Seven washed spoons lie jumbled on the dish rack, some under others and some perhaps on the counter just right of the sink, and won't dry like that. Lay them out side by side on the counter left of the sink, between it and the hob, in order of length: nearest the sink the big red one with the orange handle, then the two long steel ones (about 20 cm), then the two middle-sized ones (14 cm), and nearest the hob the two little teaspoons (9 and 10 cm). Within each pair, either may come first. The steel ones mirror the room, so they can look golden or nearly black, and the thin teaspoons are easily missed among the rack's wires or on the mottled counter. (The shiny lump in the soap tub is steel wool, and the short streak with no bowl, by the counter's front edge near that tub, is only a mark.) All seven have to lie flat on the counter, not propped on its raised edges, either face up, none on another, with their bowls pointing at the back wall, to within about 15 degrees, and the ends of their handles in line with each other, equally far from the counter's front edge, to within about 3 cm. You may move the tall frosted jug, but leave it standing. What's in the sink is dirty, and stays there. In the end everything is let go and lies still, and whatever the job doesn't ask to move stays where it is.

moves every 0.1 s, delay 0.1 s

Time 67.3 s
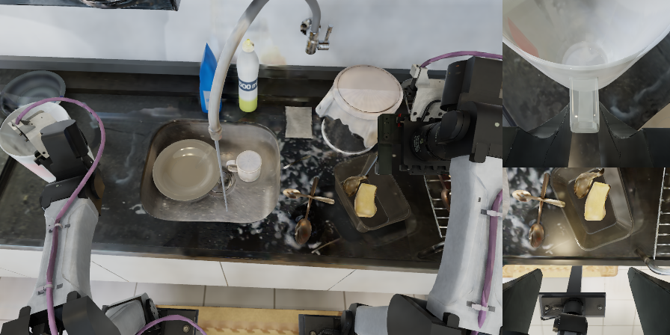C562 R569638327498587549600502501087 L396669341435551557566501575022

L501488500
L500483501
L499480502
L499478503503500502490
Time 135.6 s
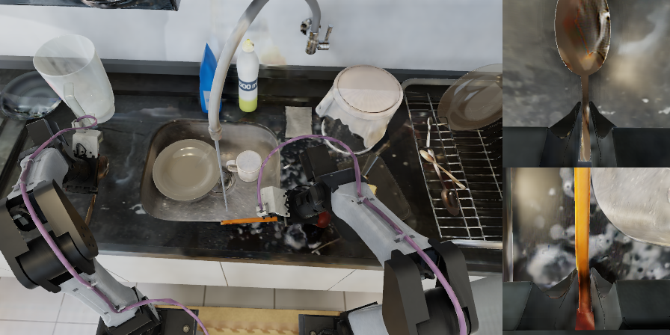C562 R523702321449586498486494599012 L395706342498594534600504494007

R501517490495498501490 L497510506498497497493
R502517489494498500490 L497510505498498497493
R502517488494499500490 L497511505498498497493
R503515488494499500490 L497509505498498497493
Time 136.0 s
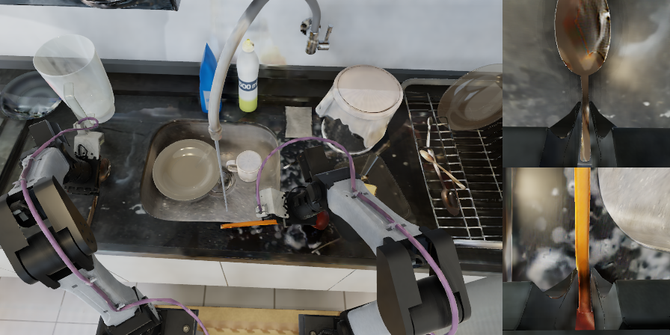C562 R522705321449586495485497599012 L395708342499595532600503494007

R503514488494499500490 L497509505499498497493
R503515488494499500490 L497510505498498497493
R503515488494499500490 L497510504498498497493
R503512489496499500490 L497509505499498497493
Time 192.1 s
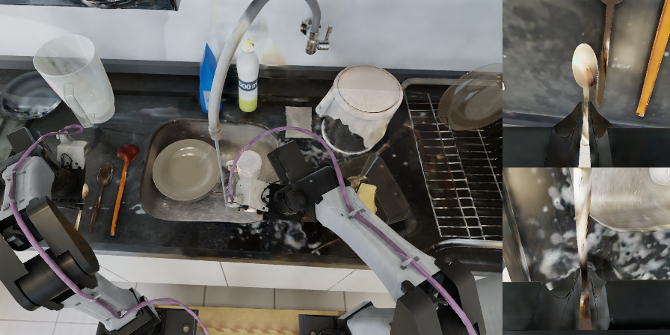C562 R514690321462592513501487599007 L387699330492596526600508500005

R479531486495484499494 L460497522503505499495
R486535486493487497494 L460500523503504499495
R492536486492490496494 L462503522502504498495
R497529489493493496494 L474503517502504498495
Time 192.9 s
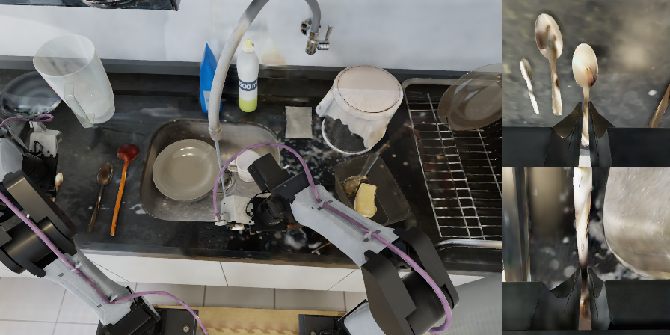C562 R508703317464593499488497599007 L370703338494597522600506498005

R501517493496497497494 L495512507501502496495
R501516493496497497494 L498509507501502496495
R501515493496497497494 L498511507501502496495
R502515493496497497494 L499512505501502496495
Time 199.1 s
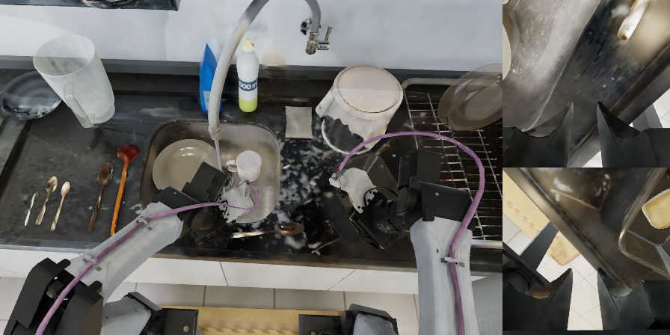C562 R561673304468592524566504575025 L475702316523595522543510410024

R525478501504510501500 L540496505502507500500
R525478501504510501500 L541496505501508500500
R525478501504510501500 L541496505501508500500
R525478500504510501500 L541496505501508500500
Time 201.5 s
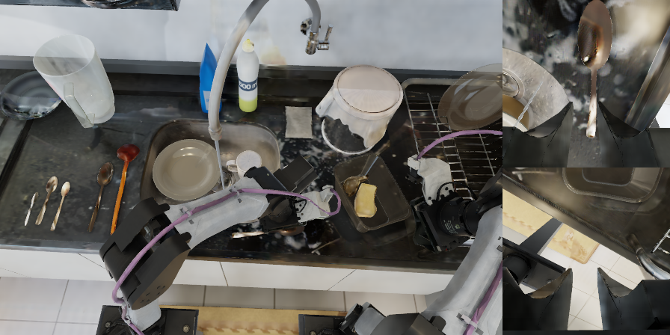C562 R583662301474591533587507549025 L513701319528596509513505401024

R501495500
R500497499
R500498500
hold
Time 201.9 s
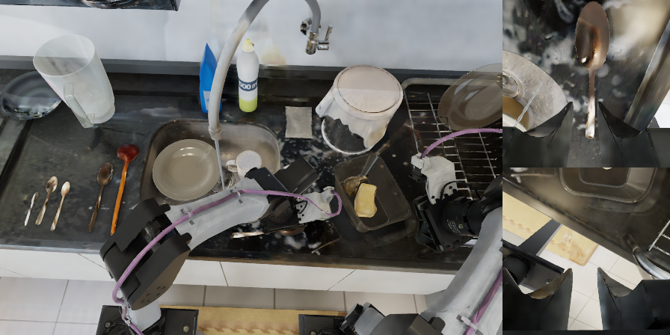C562 R583661301474590535587506549025 L513701319528596508512505401024

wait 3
L496510499498500502500
L492521497496500505500
L491528496494500507500
L490532495493499508500
L490528495494499507500
L491523496495499506500
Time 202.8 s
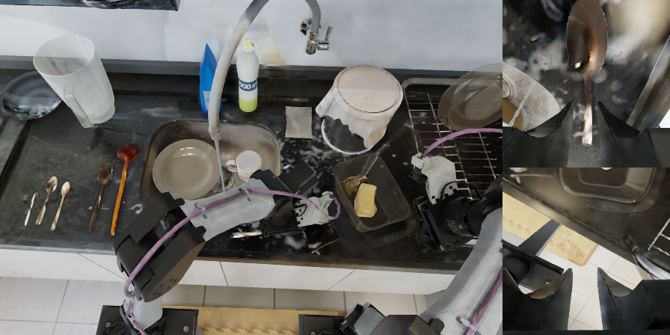C562 R583660301475590535587506549025 L511709318521598503511501401024

L492518496496499504500
L492516497497499504500
L493512498497499503500
L493512497497499503500
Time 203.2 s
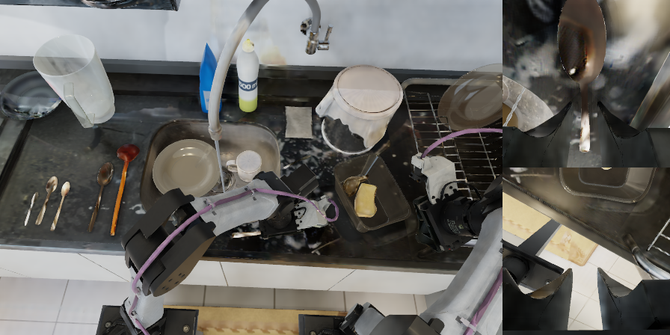C562 R583660301475590535587506549025 L511712317519598501511499401024

L493512497497499503500
L493512498497499503500
L493512498497499503476
L493512498497499503476
L493512496498499503490
L494512496498500503494
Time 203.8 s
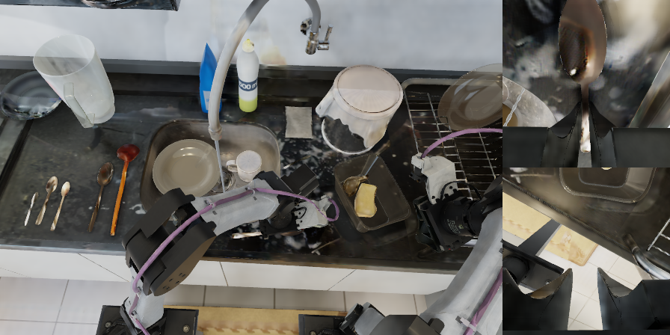C562 R583660301475590535587506549025 L511712317519598501511499401007

L493512496498499503494
L493512497498499503494
L495504498500499501494
L497497500501499499494
L499488502503499497494
L501479503505499495494
L502470504507500493494
L503462506509499491494
L503464505508499491494
L501471504507499493494
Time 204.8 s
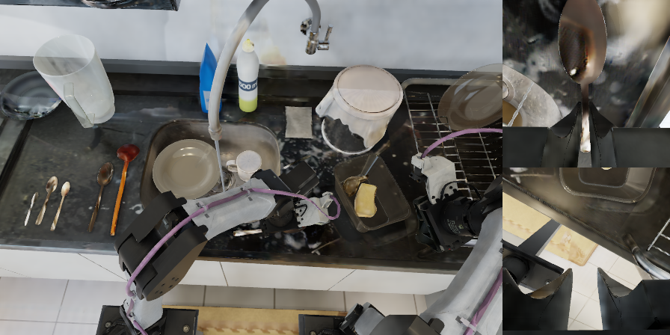C562 R583660301475590535587506549025 L512707318523597504511502401007

L499481502505499495494
L498485501504499496494
L498486501504499497494
L499486501504499497494
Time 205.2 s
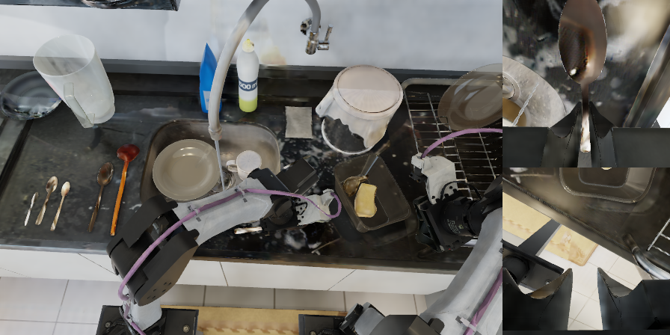C562 R583660301475590535587506549025 L513704318525597506511503401007

L499486502504499497494
L498486502504499497494
L498488502503499497494
L499492502
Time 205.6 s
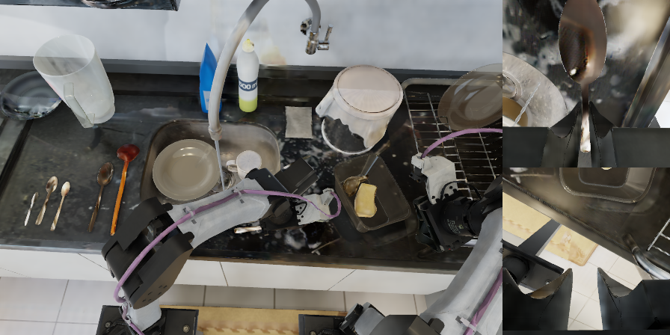C562 R583660301475590535587506549025 L513701318528596508511505401007

L499498501
hold
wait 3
L487500499501496500494
L476501498502493501494
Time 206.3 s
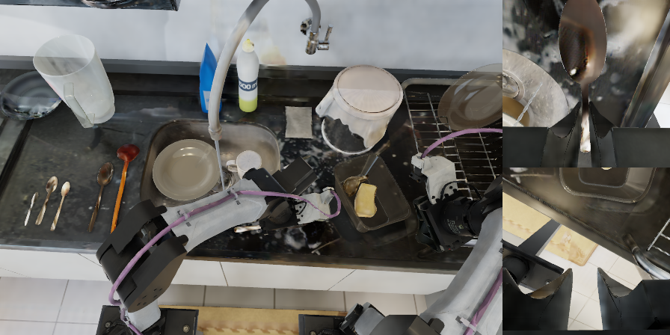C562 R583660301475590535587506549025 L512701318529595509511506401007

L464499497502490501494
L461498498503488501494
L458498498503487501494
L458499497503486501494
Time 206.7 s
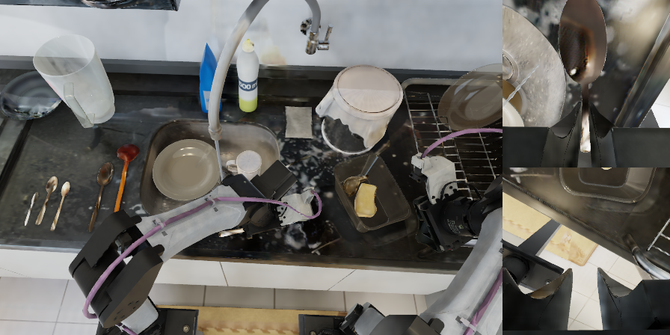C562 R583660301475590535587506549025 L499701317527595514522508403007

L458500498503486501494
L458501498503486501494
L458501499502486501494
L458501499502486502494
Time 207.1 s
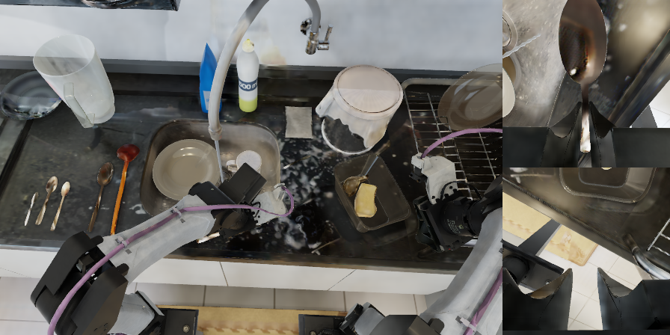C562 R583660301475590535587506549025 L486701316525595520535511407007

L459501500502487502494
L458502499501487502494
L457502500501487501494
L457502500500488501494
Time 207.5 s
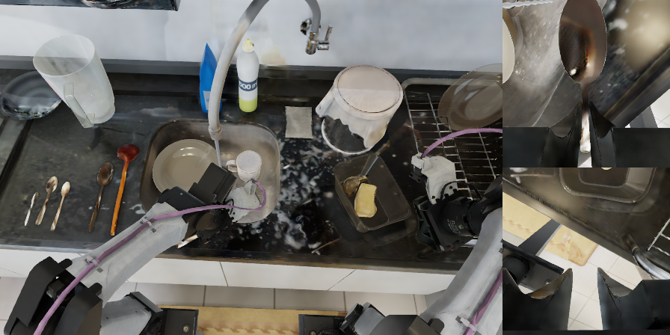C562 R583660301475590535587506549025 L471701316520594527552513415007

L458502501499489502494
L459502501499490502494
L459503501498490501494
L459502501498491500494
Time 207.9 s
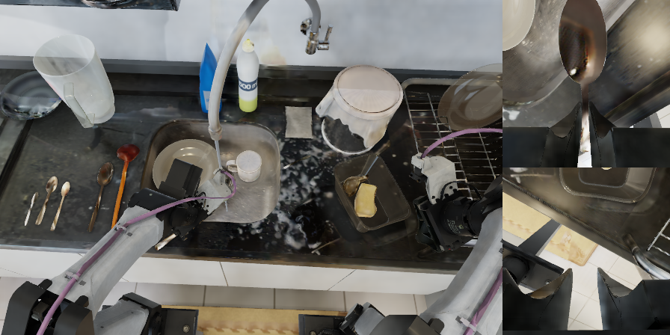C562 R583660301475590535587506549025 L456700318514594532566516426007

L461502502497492499494
L463502503497492498494
L465502504498492497494
L466501507498493497494
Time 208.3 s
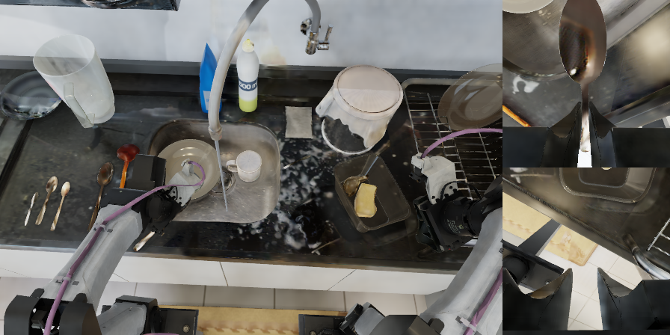C562 R583660301475590535587506549025 L443700320509594534575515436007

L466501510497493497494
L466498514498493497494
L465495517500492496494
L464494517501492496494
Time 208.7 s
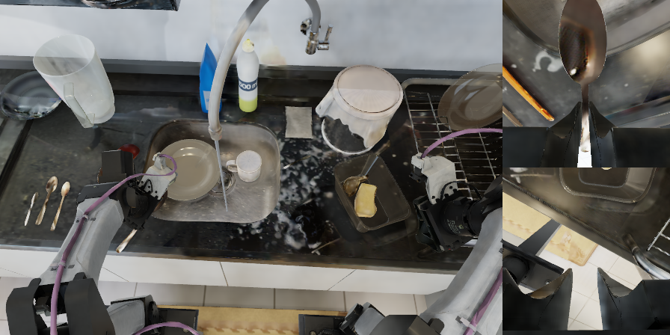C562 R583660301475590535587506549025 L428701322505594533585513449007

L464495517500492496494
L464496519500492496494
L464496519500491496494
L463496519500491496494
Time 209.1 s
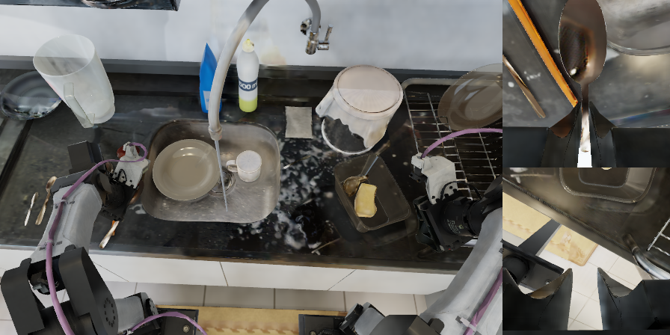C562 R583660301475590535587506549025 L414700326502594533592512461007

L463496519500491497494
L463497520500490497494
L463498520500490497494
L462498520500489497494
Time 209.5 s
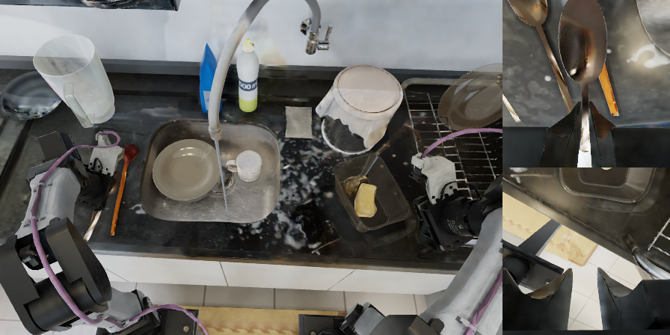C562 R583660301475590535587506549025 L403699331499594533595511472007

L462498521500488496494
L462499521499488496494
L462502522498488496494
L464505521498488497494
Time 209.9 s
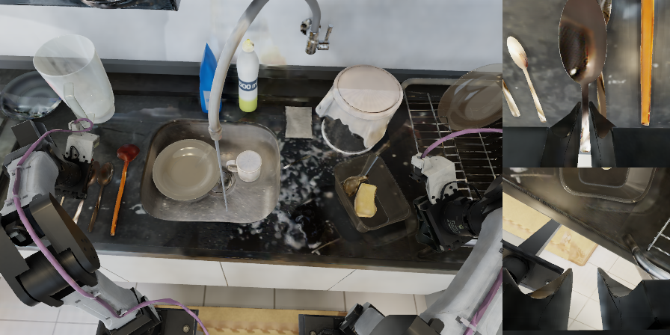C562 R583660301475590535587506549025 L389698337496595532598509485007

L474506516498491498494
L483514509496493496494
L488520506494494495494
L489524505493495495494
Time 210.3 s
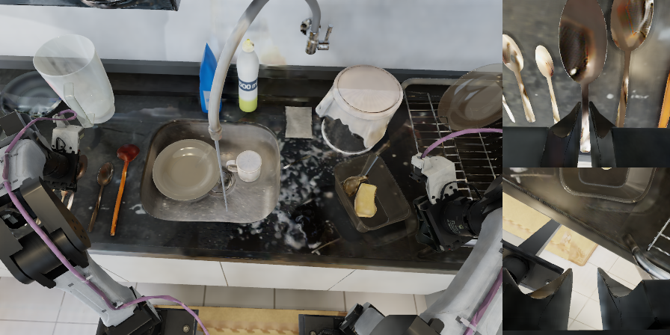C562 R583660301475590535587506549025 L384699341495595530599507492007

L492520503495496496494
L494516502496497497494
L495513502497498497494
L496514502496498497494
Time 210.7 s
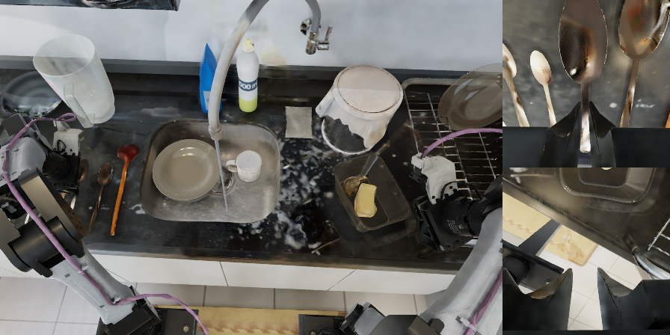C562 R583660301475590535587506549025 L382705341498597525600504495007

L497515501496499497494
L497513501497499498494
L497513501497499498494
L497514501496499497494
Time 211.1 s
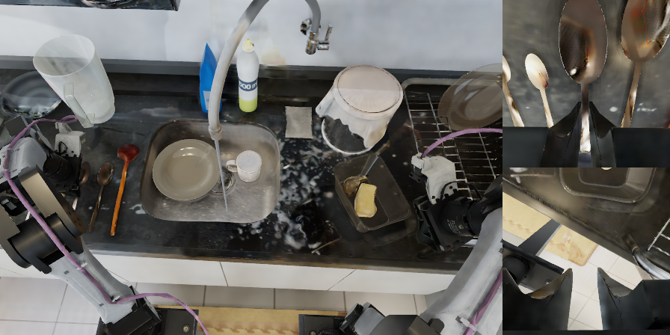C562 R583660301475590535587506549025 L382707341499597523600502495007

L498516501496499497494
L497513501497499498494
L497508502
L497507502498499499519
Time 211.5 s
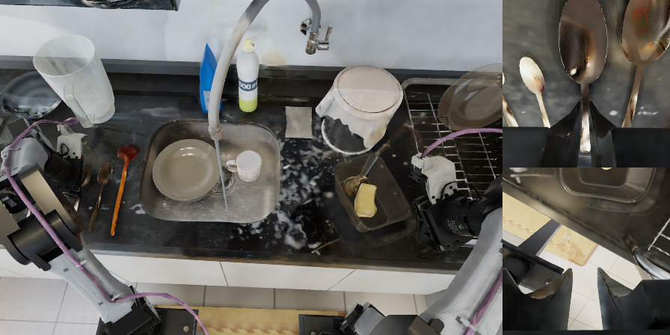C562 R583660301475590535587506549025 L383709340500598521600501495007

L497507502498499499519
L497507502498499499514
L497507502
L498506501
